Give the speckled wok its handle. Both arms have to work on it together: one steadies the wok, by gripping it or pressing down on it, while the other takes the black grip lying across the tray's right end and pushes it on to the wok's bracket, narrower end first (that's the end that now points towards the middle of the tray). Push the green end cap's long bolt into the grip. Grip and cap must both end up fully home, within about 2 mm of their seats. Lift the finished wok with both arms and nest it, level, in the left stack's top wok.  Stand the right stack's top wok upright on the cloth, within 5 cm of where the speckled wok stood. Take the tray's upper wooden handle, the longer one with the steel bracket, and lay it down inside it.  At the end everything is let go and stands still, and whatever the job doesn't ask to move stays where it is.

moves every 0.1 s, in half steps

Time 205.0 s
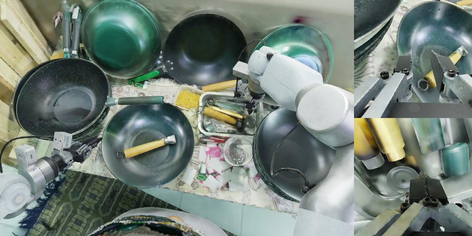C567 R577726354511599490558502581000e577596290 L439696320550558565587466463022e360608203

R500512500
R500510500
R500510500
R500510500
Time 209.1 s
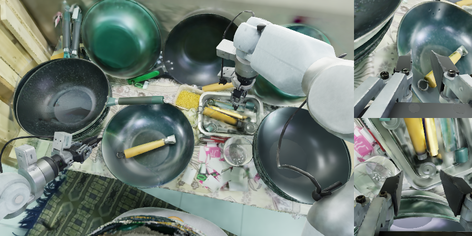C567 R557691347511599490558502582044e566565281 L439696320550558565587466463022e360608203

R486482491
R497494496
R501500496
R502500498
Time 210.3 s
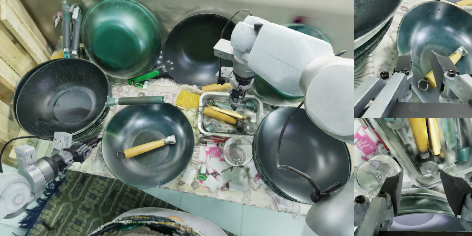C567 R556689346511599490557502582044e564562281 L439696320550558565587466463022e360608203

hold
hold
hold
hold
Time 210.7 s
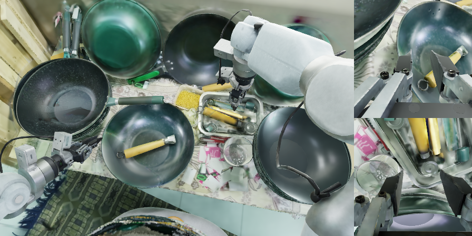C567 R556689346511599490558502582044e564562281 L439696320550558565587466463022e360608203

done
